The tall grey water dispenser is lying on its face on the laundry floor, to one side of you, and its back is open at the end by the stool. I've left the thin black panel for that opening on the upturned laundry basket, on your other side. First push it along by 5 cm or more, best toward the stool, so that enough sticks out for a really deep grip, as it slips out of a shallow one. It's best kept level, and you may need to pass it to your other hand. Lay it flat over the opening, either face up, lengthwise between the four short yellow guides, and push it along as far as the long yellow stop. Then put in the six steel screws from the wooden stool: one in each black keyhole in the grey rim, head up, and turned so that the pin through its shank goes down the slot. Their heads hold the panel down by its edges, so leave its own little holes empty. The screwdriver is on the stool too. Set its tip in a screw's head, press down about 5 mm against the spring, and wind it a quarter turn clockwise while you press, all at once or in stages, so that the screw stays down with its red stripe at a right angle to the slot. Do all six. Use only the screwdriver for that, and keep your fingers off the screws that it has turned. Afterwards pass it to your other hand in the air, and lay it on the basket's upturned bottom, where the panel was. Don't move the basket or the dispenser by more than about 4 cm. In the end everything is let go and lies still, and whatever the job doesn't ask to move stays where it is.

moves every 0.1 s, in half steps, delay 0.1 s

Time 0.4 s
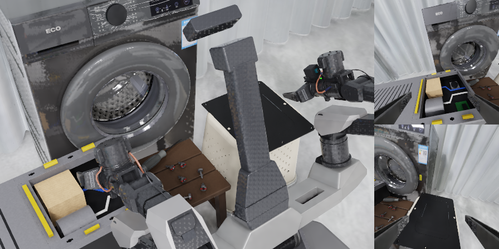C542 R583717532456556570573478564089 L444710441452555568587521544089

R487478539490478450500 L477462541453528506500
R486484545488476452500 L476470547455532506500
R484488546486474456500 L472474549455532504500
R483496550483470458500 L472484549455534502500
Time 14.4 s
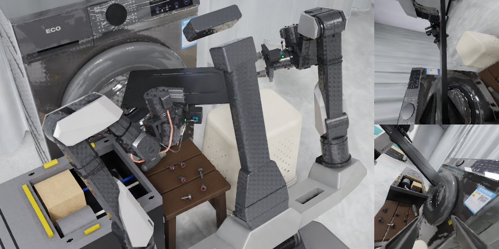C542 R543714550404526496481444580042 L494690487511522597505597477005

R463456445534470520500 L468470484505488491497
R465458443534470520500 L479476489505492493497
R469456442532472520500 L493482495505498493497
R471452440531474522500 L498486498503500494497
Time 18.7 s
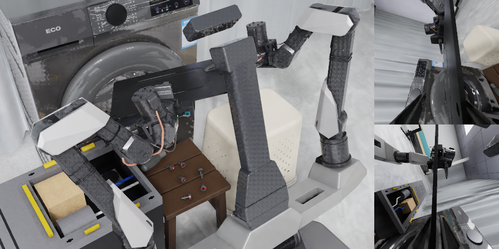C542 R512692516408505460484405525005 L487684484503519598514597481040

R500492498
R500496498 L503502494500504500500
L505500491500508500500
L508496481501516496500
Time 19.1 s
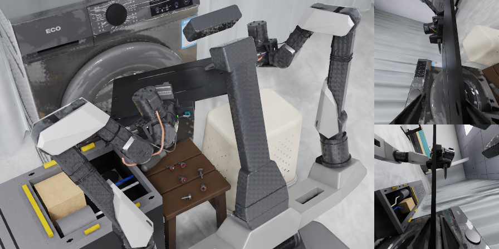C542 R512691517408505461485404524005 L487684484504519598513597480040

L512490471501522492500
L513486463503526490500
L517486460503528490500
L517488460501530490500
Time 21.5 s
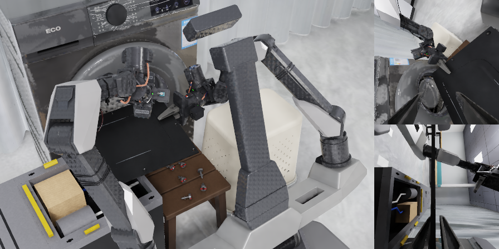C542 R476731506426501433499400499005 L471700495506574567490567426050

R445604503496488499497 L389544504457468505500
R447600503496490499497 L391538488458466501500
R451596504498490500497 L390534478460464499500
R463582503498492500497 L395528466462464495500
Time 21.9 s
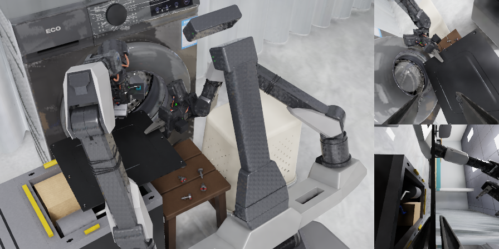C542 R465747507431498428504400499005 L451708494494591542506542409050

R473568503496492498497 L400524459463462493500
R484548502498494498497 L406516448465460489500
R490534501 L412512444467458488500
R498518500 L419506437469456488500
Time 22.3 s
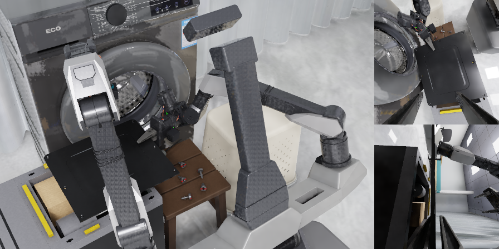C542 R459756508434497425505400499005 L433712484494599516531517406050

R504512501 L426502436472456486500
R504508501 L455502460483474492500
R504508501 L477502487494490499500
R504508501
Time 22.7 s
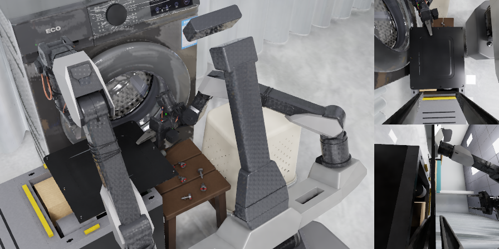C542 R459757508434497425505400499005 L422713475499600500552500414050

R504508501
R504508501
R502504500
hold
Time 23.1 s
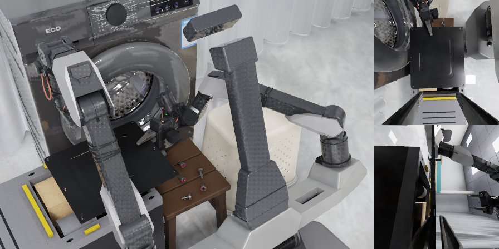C542 R459758508434497425504400500005 L422713475499600500552500414050

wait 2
R498516504498498500497
R497530508
R497542508496498498497
R499544506497500496497
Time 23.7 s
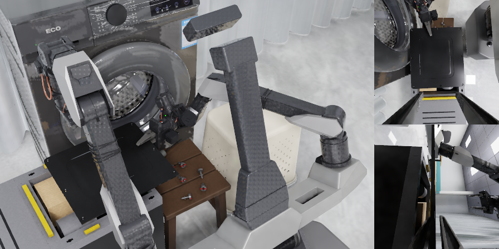C542 R458760509435496424505400501005 L422712475499600500552500414050

R498528504
R498520500
R498516500
R500512500
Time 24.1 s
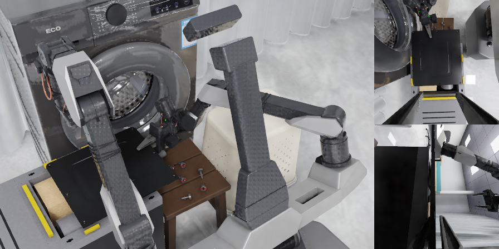C542 R458766509435496424504400502005 L422712475499600500552500414050

R500514500
R500514500
R500512500
R500514500
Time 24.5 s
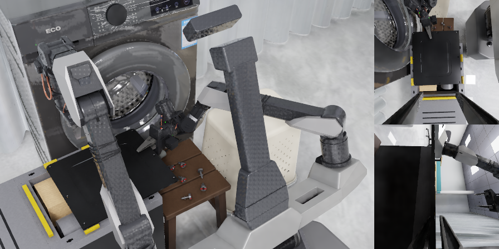C542 R458768509435496424504400502005 L422712475499600500552500414050

R500514500
R500510500
R502506500
hold
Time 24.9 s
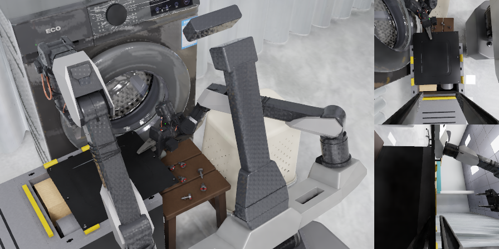C542 R458770509435496424504400502005 L422712475499600500552500414050

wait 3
R500502500498500498527
R500502500498498500527
R500504502500500498519
R500512500
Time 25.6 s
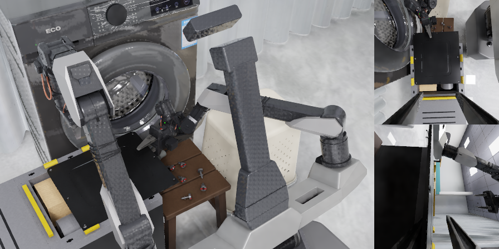C542 R458768509436494423506400502028 L422712475499600500552500414050

R502514498
R500508498
R500506498
R500506498
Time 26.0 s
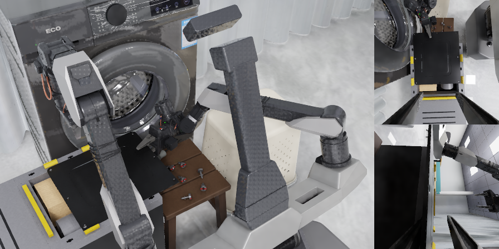C542 R458768509436495423505400502029 L422712475499600500552500414050

R502506498
R516504498
R531500498
R551498496500502500500
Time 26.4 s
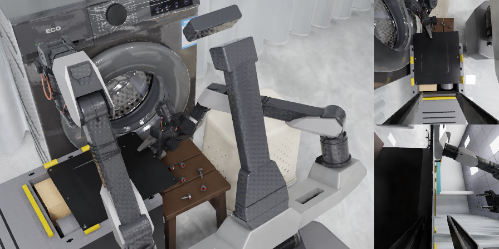C542 R460770508436496423504400502029 L422712475499600500552500414050

R562490502500506502500
R570490503
R572492501
R560492502502502500500
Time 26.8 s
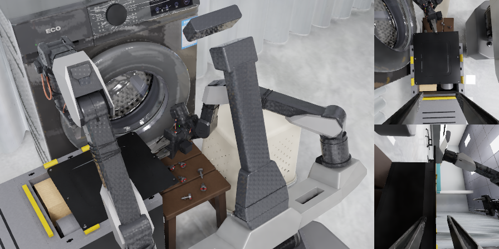C542 R472770507434495425504400503029 L422712475499600500552500414050

R550490502
R526490503488504480490
R509492507477506461490
R497490506474508454494
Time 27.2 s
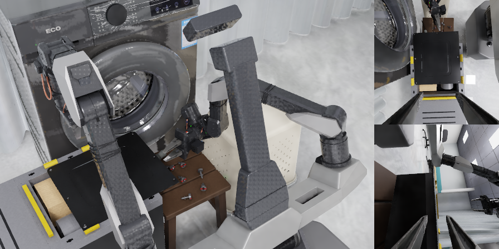C542 R480771507432498426494401508024 L422712475499600500552500414050

R495488505474510454500
R495490505476512453500
R496490501478512453500
R498486500478512453500
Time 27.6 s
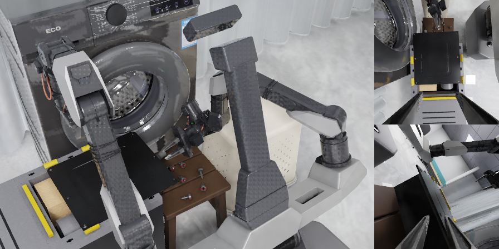C542 R479771509427510432461412528021 L422712475499600500552500414050

R498486502478514455500
R502488502478516455500 L509508507
R504488502480516455500 L520516515
R506488501480518453500 L544534532
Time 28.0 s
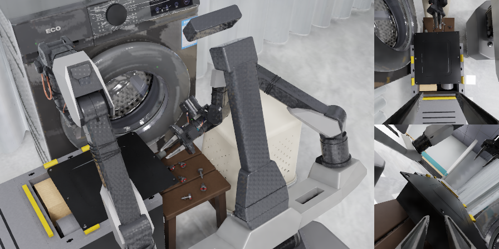C542 R480772510426525437439437547021 L423713475498600500553501415050

R506486503482520453500 L565550543500500498500
R510486501484522456500 L582560553
R514486502486524456500 L586566555
R518486500487526456500 L590568556498504498500
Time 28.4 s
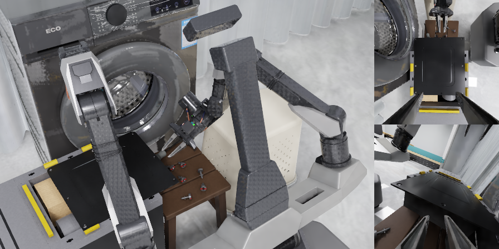C542 R482772511428543445431468565021 L434721484498600501555502416050

R520484501487528456500 L588570554
R524482503489528456500 L588570554498502498500
R526482505493530457500 L588570554
R529478508495532459500 L588572554
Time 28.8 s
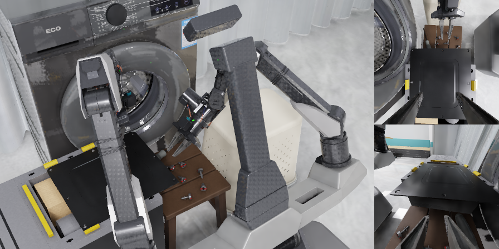C542 R487772512436562455441497580021 L449734495498600501556502417050

R533476506497534459500 L586574553498502498500
R539474509499536462500 L584574555
R543470510503538464500 L582576553
R549468514507538465500 L578582548
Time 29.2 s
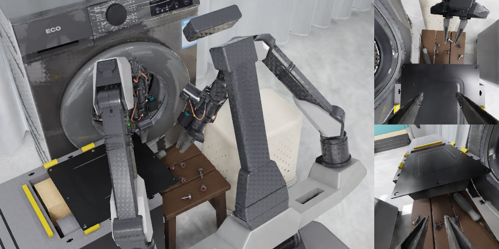C542 R494770514447579470466513593021 L464747505499600500556501417050

R550464517508540467500 L575588546
R554460521510542469500 L554596533
R558456522514542472500 L540602521
R559450526517544476500 L519578507
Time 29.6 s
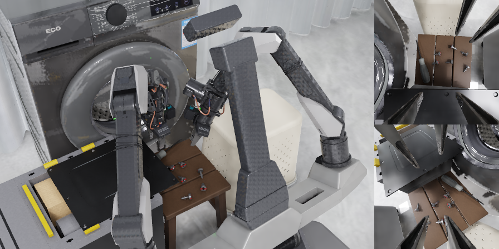C542 R506765518464593489500512599021 L475764513499600501555501417050

R561446528519544478500 L508554499
R536462517511524489500 L491526489
R510480503 L478512483
R500494498 L465504473
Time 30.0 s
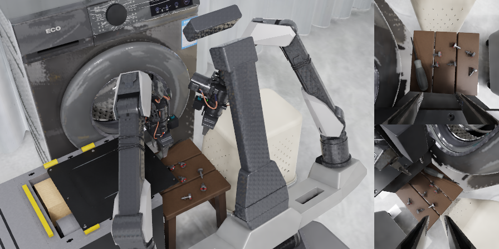C542 R515758523475597506525500597021 L476773513499600501555501416050

L461498475
L455498470
L450500465
L448500463
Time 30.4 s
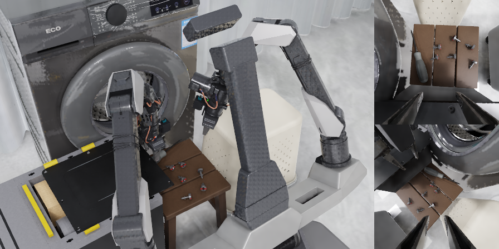C542 R515758523475597506524500597021 L469773509500600501555501416050

L449500461
L460500469
L469500476
L478502481
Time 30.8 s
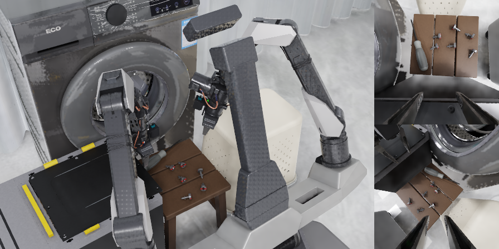C542 R515758522475597506524500597021 L461773503500600501555501416050

L478502483
L486502486
L491502491
L495502491
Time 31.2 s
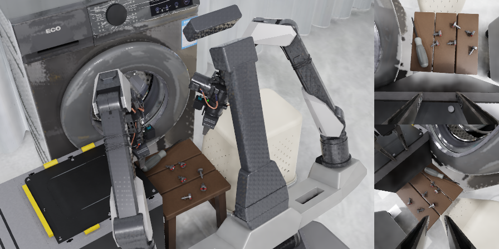C542 R515758522475597506524500597021 L459773502500600502555501417050

L495502491
L495502491
L495502491
L495502491
L495502493
L495502493
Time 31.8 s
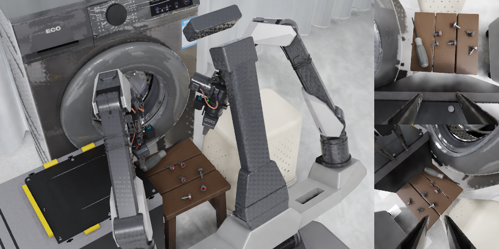C542 R515758522475597506524500597021 L459773502500600502555502417050

R498506498500490500500 L510480503498498502478
R498512498500480500500 L523460513498498502478
R499524496498464502500 L518436514500500502487
R501532494496452501500 L514424516
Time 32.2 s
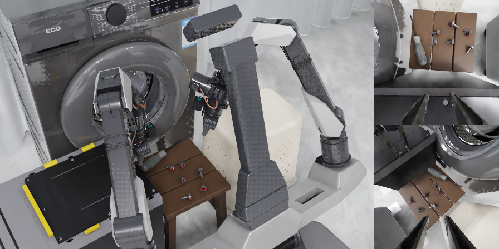C542 R514757522473596504516500599021 L459770500498600498556499417030

R505538495496450499500 L480424499510502497500
R502538496498452500500 L447434475510504497500
R501536496498452500500 L434462465505482493500
R501534496496450499500 L441486472502458486500
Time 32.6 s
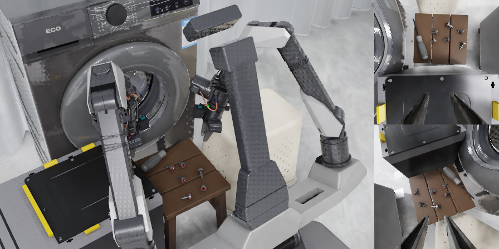C542 R514763520472596491474502597021 L452757496497600498556499417028

R500534498496450501500 L468498480498450484500
R498532498496450501500 L484500482494448485500
R501534496496450499500 L499494490494448487500
R499532496496450499500 L504492497496448487500
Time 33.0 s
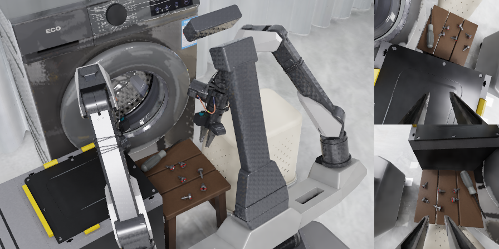C542 R514769518476595479439502579021 L445757488508599492581489442028

R499534496496450499500 L508490501496450487500
R499534496496450499500 L508488501496450487500
R499536496496450499500 L512488504493448489500
R499536494496450501500 L511486505493448489500
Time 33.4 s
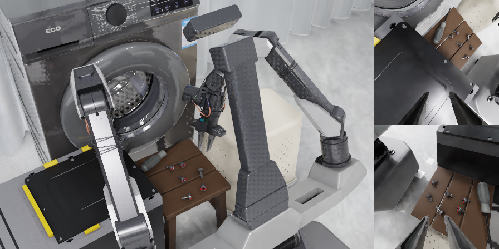C542 R514773517485594469413502550021 L446756484518598489595480477028

R499538492496450501500 L513484508493450489500
R501540490496450499500 L513484508491450489500
R500548482498450500500 L515482512489450491500
R501556476498450500500 L515480512489450491500
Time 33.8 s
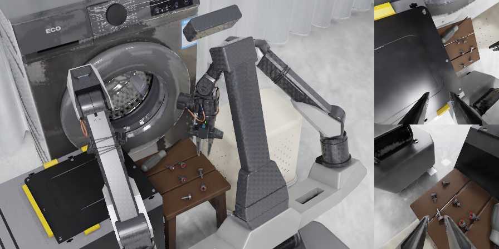C542 R514779515495593464401500514021 L448753482528595487595474516028

R504560470498470498500 L514480514489450491500
R504558466499492496500 L514480514487450490500
R505542474 L516480516487452490500
R506528483 L516480516487452490500
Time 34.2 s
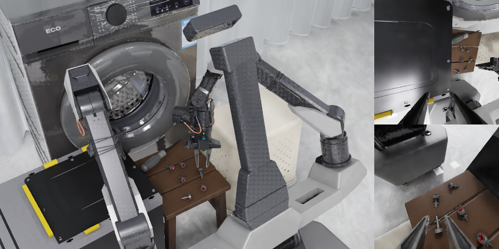C542 R513789510500593463400499497021 L450749482538592487581474553028

R505520489 L516480516485452492500
R503516490 L514478518485452492500
R505512493 L510484517495472493500
R504508497 L506492517502492496500
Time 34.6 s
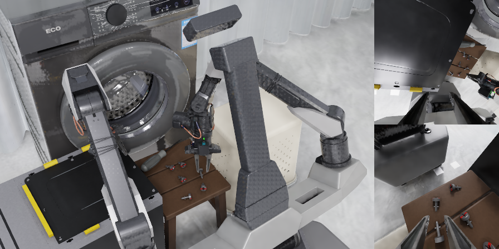C542 R513791508500593463400499497021 L452746482546588488558480579028

R504506499 L506496517506500499500
R504506501 L506498519506500499500
R504506501 L506498517506500499500
R504506501 L506498519508500499500
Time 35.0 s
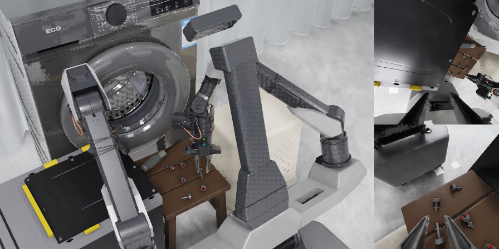C542 R513792508501593462400499497021 L452746482547588488556481580028

R502504500 L504498515
L505498509
L503498504
hold
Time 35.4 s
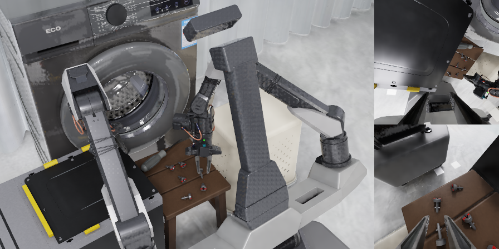C542 R514792508501593462400500497021 L453746483547588490556479580028

hold
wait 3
R501506496 L506492501488480496500
R499514494 L510482501479460491500
R499520492 L512478502475454491500
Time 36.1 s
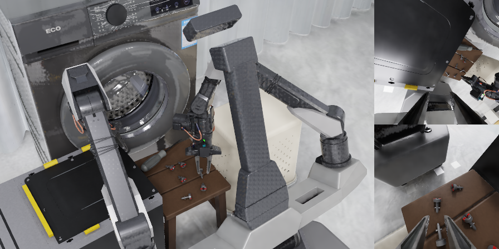C542 R514793508501593463400500497021 L454744484550586491547481586028

R502520488 L508478501473454492500
R502520488 L506478501473456490500
R500518488498500500500 L506476503473456490500
R502520486 L500486500482474496500
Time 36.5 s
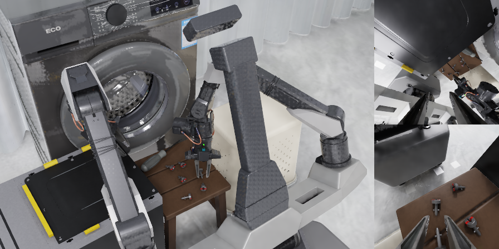C542 R513796507501593463400500497021 L456739485558581493516497599028

R502520486 L498496498494492499500
R500520486500502502500 L496500498
R500518486 L496502498
R502518486 L496502498
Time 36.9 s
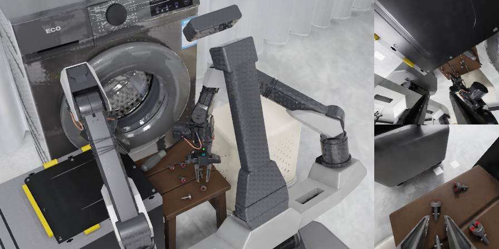C542 R513800505500593463400500499021 L457738485559580494509501600028

R502520486 L496502498
R501512490498500500492
R501504494498500500492
R498500498500500500495
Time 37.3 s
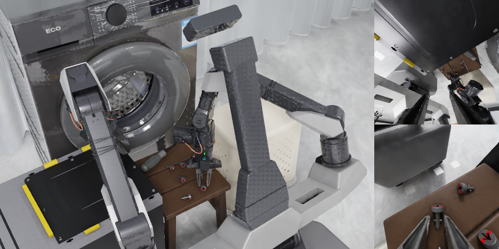C542 R514803503501593463400501499016 L456738485559580494508501600028

R498498498
R499498496
R499498496
R499498496
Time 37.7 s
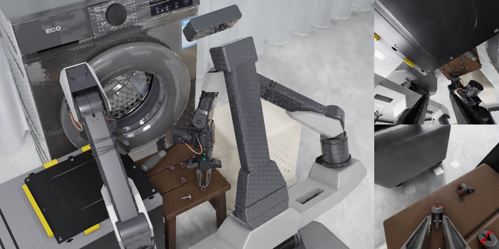C542 R514803503501593462400501499014 L456738485559580494508502600028

R499500494
R499500490
R497500490
R501500490
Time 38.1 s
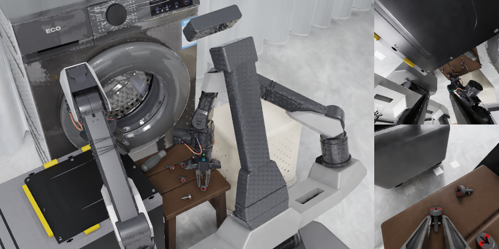C542 R513803502500593462400500499014 L456738485559580494508502600028

R503500490
R503502494500500500487
R502500496500500500487
hold
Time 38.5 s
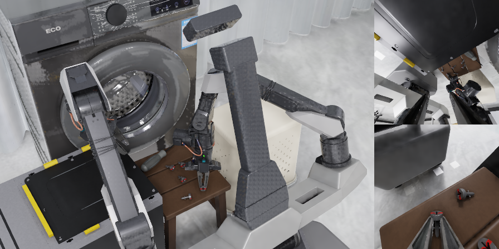C542 R513803500500593462400500499005 L456738485559580494508502600028

hold
hold
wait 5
R502486500500498498498 L513500508
R504472502500496498498 L528498518
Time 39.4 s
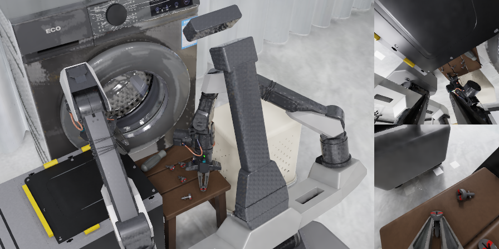C542 R514803500501593462400500499004 L456738485559580494508502600028

R494440499498508504498 L555500539
R480414499499522510498 L578500554
R470414498496536518498 L589510558502506498500
R464424495495546524498 L590518554502506498500
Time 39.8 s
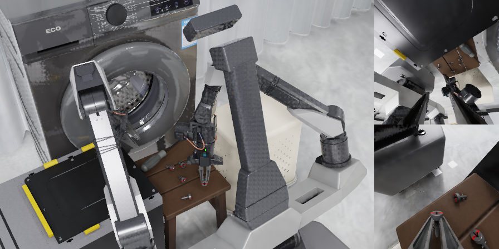C542 R513793499496592461400499509004 L466738493559580494506503600028

R470440496495550522498 L563530530
R475446493493550521498 L537536509
R471450492493550521498 L517530496
R475454493493550521498 L513522496
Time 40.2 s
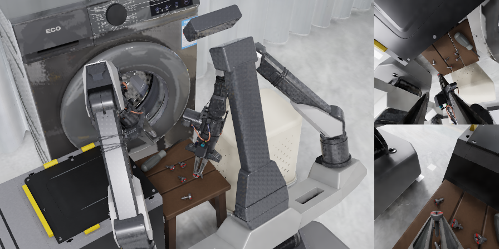C542 R507783498470588464412488545004 L476743498560580495508501600028

R473456492495550522498 L510514497
R474458495495550520498 L510512497
R473458492495548520498 L508508497
R473460492495548522498 L506504497
